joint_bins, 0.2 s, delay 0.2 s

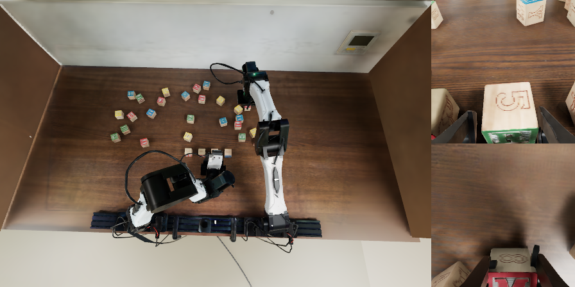R joints 9 152 141 -68 1 5, 549 -167 29, 19 1 -98, 9 -100 1, 30. L joints -65 120 39 38 -58 -33, 288 -19 14, 92 3 -38, 1 -100 -6, 44. Camera -9 -43 933, 36 2 -93, 4 -100 0

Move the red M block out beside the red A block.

123 96 85 142 127 125 48 126 105 130 97 126 125 110
